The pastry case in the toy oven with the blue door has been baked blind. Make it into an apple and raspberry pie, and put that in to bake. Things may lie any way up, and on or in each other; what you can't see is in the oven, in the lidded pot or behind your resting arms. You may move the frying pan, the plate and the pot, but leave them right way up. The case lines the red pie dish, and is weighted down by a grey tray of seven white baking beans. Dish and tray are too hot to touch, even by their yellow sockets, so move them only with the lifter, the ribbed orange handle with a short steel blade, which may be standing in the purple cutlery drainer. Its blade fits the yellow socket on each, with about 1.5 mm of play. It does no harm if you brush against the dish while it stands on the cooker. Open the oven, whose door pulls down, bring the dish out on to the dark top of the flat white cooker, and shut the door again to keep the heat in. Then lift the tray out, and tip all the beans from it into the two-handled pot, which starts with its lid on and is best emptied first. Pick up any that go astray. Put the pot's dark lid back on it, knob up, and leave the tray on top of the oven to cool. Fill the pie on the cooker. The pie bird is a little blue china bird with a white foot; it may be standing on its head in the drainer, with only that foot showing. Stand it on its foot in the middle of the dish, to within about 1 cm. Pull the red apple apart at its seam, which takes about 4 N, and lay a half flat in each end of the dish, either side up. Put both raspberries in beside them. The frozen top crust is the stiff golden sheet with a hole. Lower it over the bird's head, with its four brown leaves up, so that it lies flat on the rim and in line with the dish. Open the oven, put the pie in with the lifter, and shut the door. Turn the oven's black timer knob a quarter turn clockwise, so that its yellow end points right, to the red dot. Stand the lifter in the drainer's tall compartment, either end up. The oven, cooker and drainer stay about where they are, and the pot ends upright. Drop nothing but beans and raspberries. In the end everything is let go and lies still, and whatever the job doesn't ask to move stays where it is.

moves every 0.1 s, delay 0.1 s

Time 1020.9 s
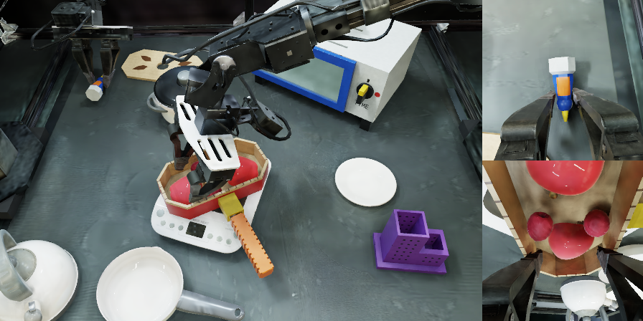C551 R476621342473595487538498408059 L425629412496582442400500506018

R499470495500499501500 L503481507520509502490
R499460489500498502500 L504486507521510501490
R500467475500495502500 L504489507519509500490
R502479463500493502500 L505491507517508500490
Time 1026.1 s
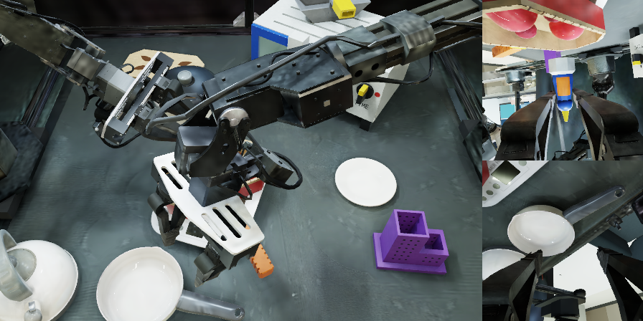C551 R480609305476595480561499421059 L486601349582550473535494594018

L510506496497505501490
L509505497497504501490
L509505496497504501490
L509505496497504500490
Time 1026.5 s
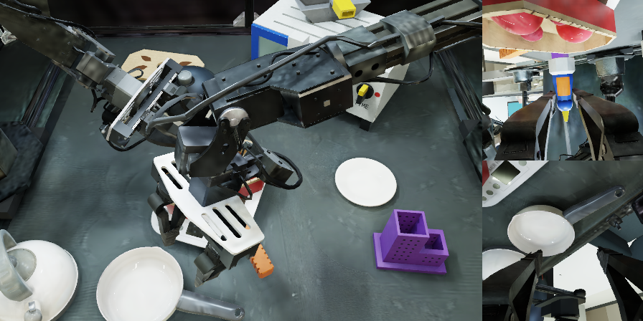C551 R480609305476595480561499421059 L487603347580550467540497592018

L508504498497503500490
L506502500
L505500501
L504500501
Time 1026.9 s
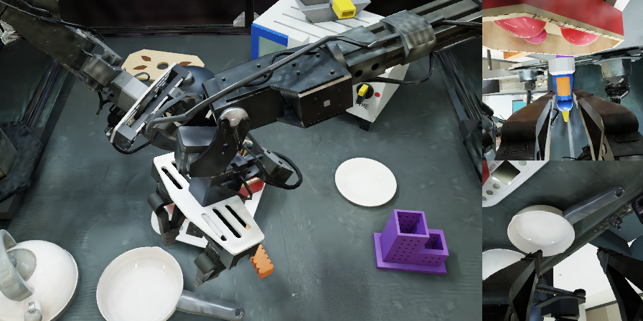C551 R480609305476595480561499421059 L488604346579550464543498590018

L505500502
L505500502
L503499501
hold
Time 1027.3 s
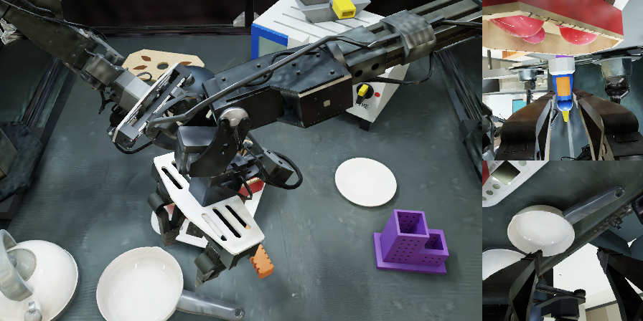C551 R480609305476595480561499421059 L489604346579549463543499590018

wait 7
L499509499501503500490
L498516497502506500490
L498515498502505500490
L498514498501504500490
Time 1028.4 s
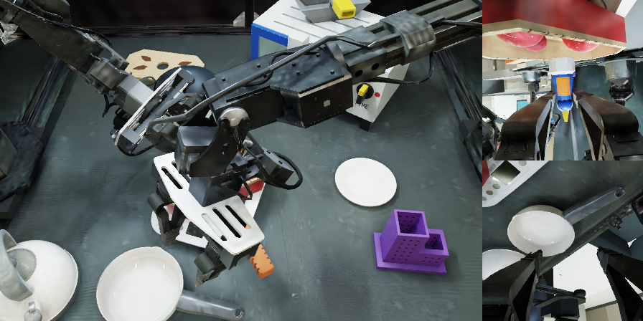C551 R480609305476595480561499421059 L489607345577550460546498589018

L498513498501503500490
L498511499
L498510499501502501490
L498510499
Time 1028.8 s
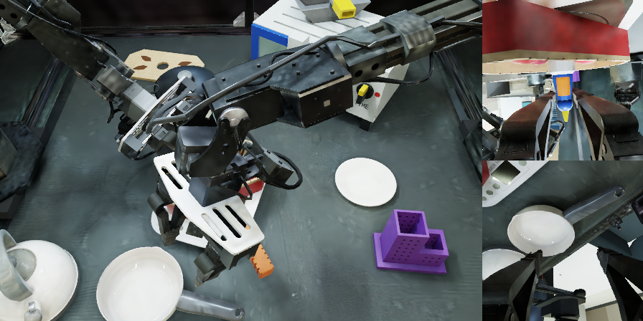C551 R480609305476595480561499421059 L489611345576550458549497587018

L498509499
L499508499
L498509499
L498508499
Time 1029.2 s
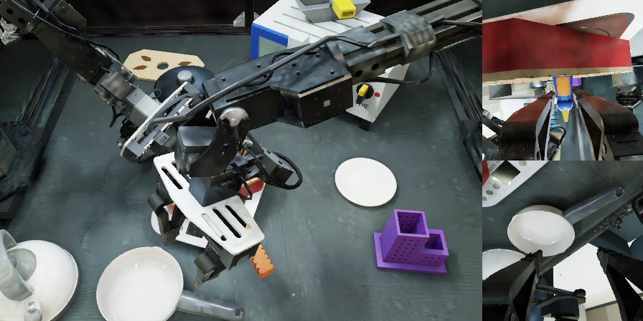C551 R480609305476595480561499421059 L489614345575551458550497587018

L497506499
L496504500
L496503499
L497502499
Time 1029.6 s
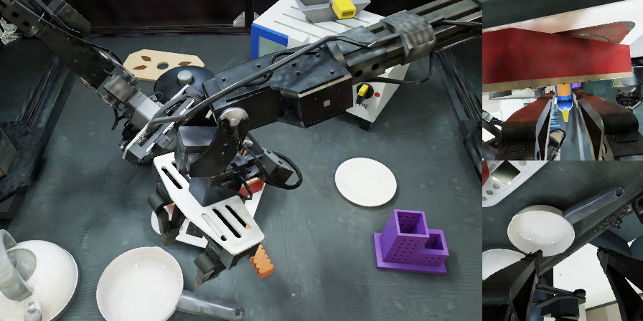C551 R480609305476595480561499421059 L489615345576550458550497587018

L496503499
L496503499
L496502499
L497501499
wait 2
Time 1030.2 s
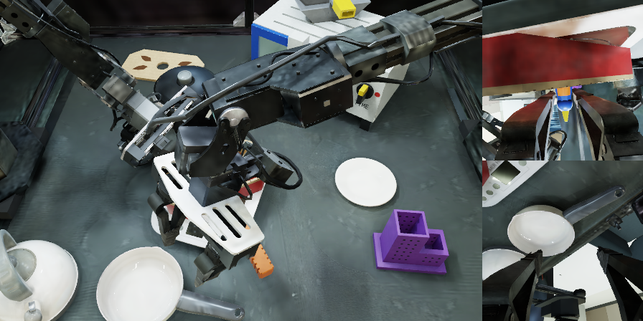C551 R480609305476595480561499421059 L489616345575551458550497587018

hold
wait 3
L500500500500500499516
L501500500500500499516
L501500500499500500512
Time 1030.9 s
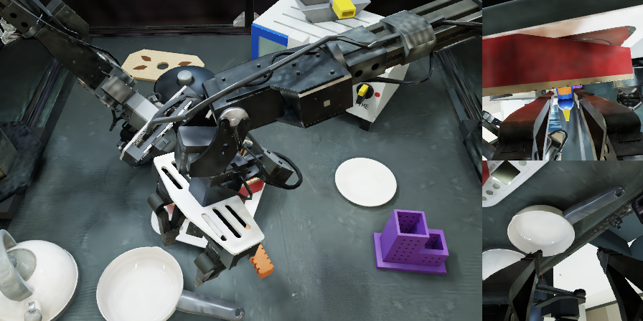C551 R480609305476595480561499421059 L488615345576550458550497586026

hold
hold
hold
hold
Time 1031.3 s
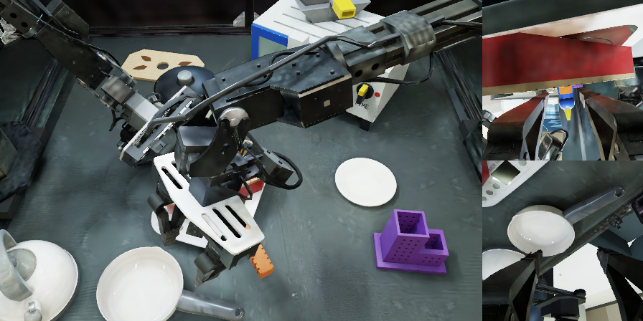C551 R480609305476595480561499421059 L488616345575550458551497586032

L497492502
L494481504
L493470509501497499500
L492467512501495498500
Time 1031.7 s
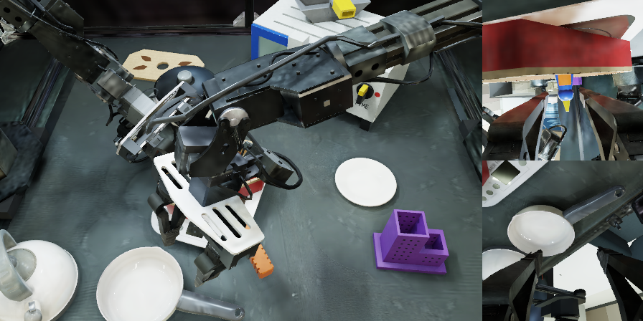C551 R480609305476595480561499421059 L487612345575550458550499587032

L493466516499488497500
L495466521498483496500
L497466523496480496500
L498467523494479496500
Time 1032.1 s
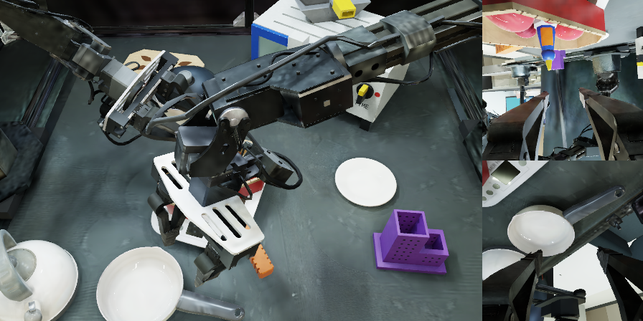C551 R480609305476595480561499421059 L486599352583546469536498593032

L500470521492479497500
L500472520490479497500
L501474520488480498500
L501476521487480498500
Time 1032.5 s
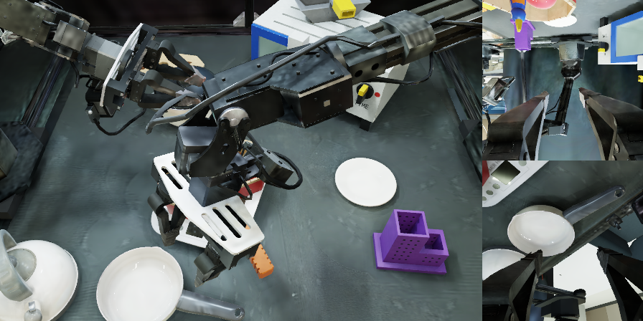C551 R480609305476595480561499421059 L486589360591540487511507599032

L502478522487481499500
L503477522486482499500
L503479523485482499518
L503480524486482499518
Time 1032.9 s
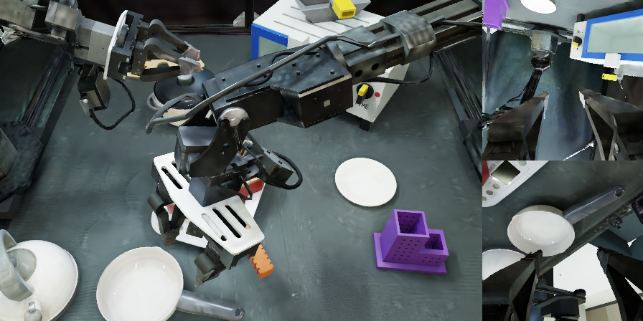C551 R480609305476595480561499421059 L485582368592539502487524596036

L503482524486482499510
L503485525485482500500
L502487525485481499500
L501489527485480499500
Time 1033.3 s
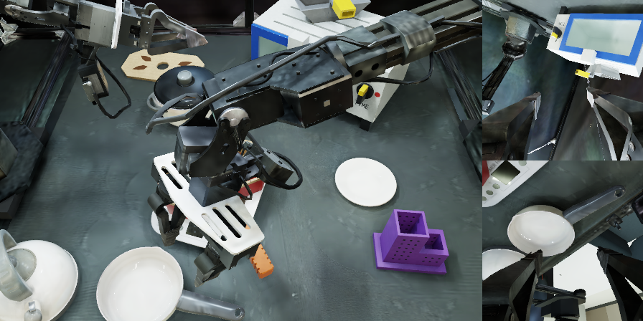C551 R480609305476595480561499421059 L485578377590542515468540586049

L500491528486480499500
L500493528488480500500
L499495527491480500500
L498497528492481500500
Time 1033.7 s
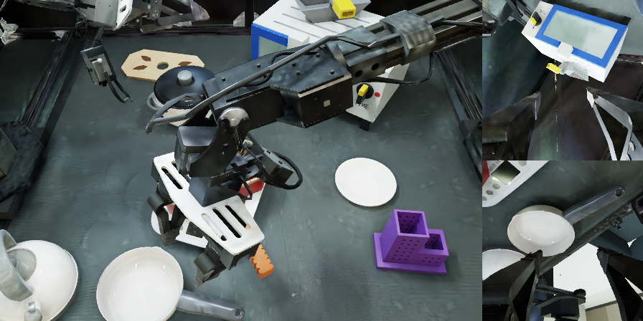C551 R480609305476595480561499421059 L484577386584546527448556565049

L498499527491482500500
L497500527489481500500
L495502529488480500500
L493503528487480501500
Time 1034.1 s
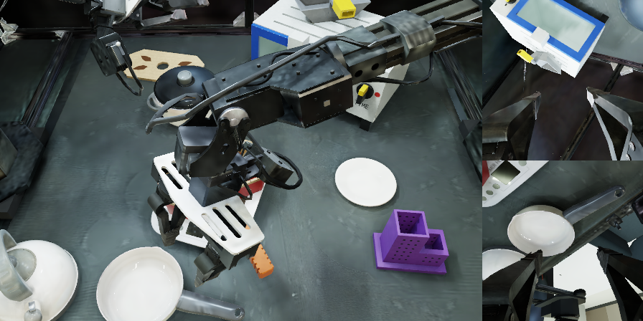C551 R480609305476595480561499421059 L482578395576552539435562544049

L492504527487480501500
L491506526487480501500
L490507525487481500500
L489509525487481501500
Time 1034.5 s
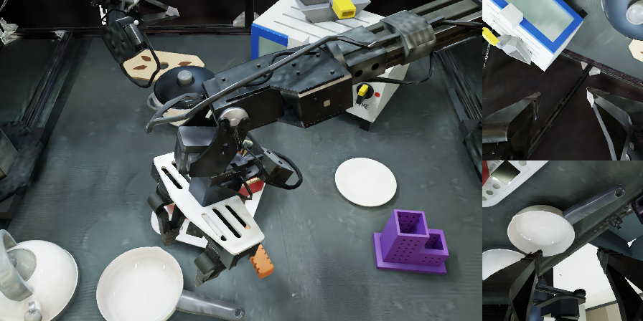C551 R480609305476595480561499421059 L478581404565560547426565518049

L488510525486480501500
L488510523486480501500
L488512521486480501500
L488513520487480501500
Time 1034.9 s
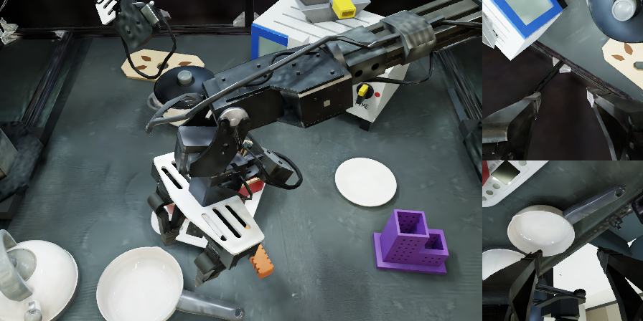C551 R480609305476595480561499421059 L473587412551570550424564489049

L487514519487481502500
L487514518486481502500
L487515517486481502500
L487516515486481502500
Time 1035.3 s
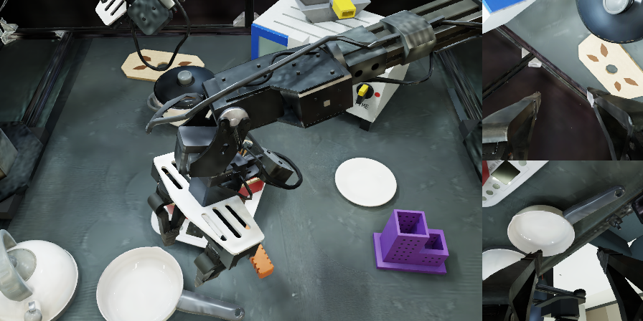C551 R480609305476595480561499421059 L467593418537580548427557461049

L487518513486481503500
L487518513486481503500
L489519511486482503500
L489520510486482503500
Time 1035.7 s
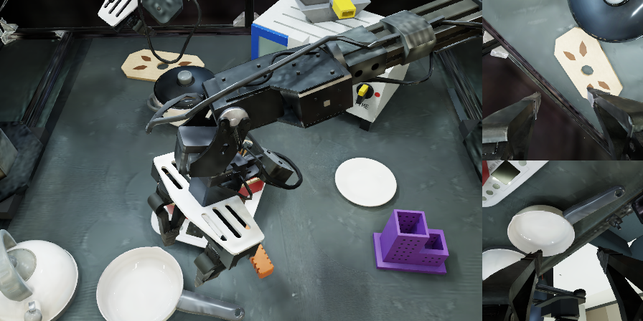C551 R480609305476595480561499421059 L462601423523589539437545437049

L489521509486482503500
L490521508485482503500
L491521507485482503500
L492521505486483503500
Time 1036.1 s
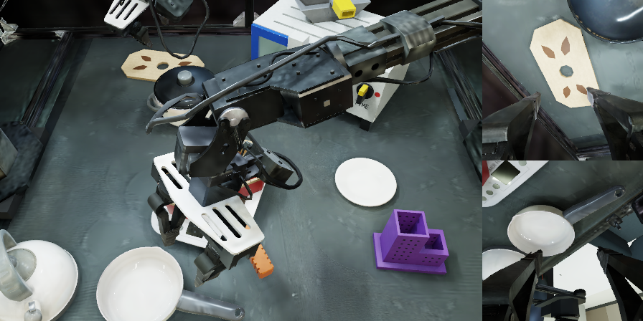C551 R480609305476595480561499421059 L457611425511596526451528418049

L496513503491489502500
L498511503492491502500
L500510503492491501500
L499510503492491501500
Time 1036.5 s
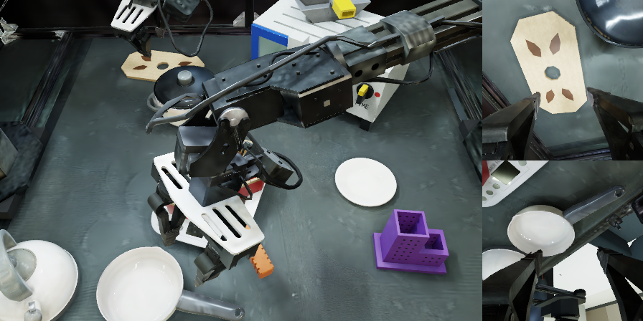C551 R480609305476595480561499421059 L454617426504599514463515408049

L499507503494492501500
L500504503495494501500
L501503502496495501500
L502503502496495500500
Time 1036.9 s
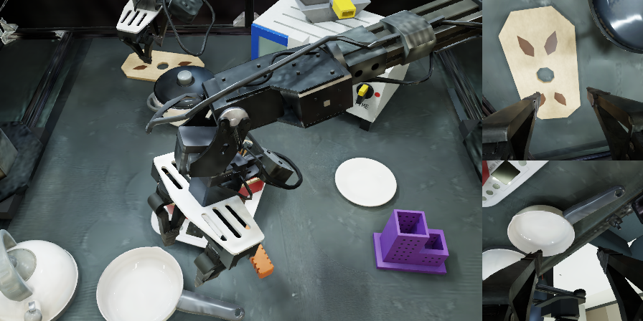C551 R480609305476595480561499421059 L453622426501600506471506404049

L501504503496495500500
L501503503496495500500
L502501503497497500500
L502498503
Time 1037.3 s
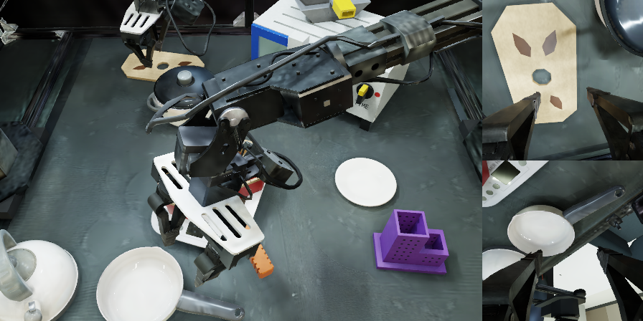C551 R480609305476595480561499421059 L452625426499600500477500403049

L503496502
L503495502
L503495503
L503495503
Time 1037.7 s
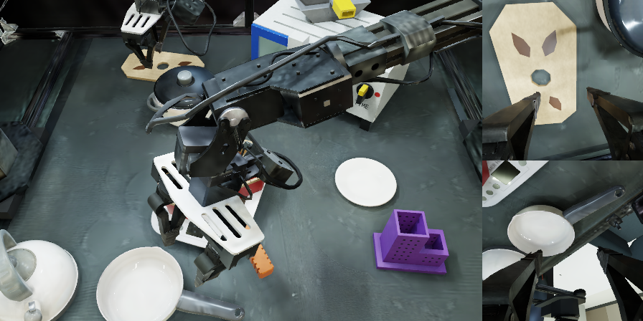C551 R480609305476595480561499421059 L452625426499600499477499403049

L502496502
L501497501
L501498501
L501498501
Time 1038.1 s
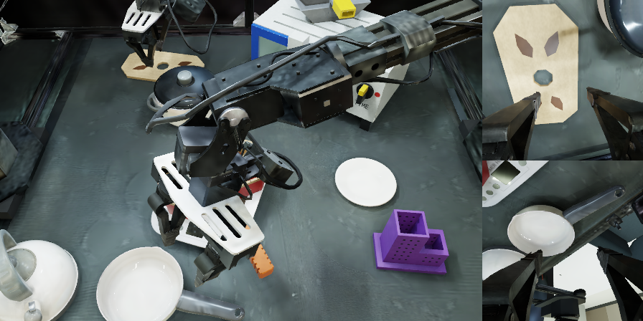C551 R480609305476595480561499421059 L453624427500600499477499403049

hold
hold
hold
L501498501
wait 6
R503500506498497505500 L500509498
R505499512496494510500 L500517496
R506493519496493517500 L499525494500499500500
R504489527497495521500 L497531492
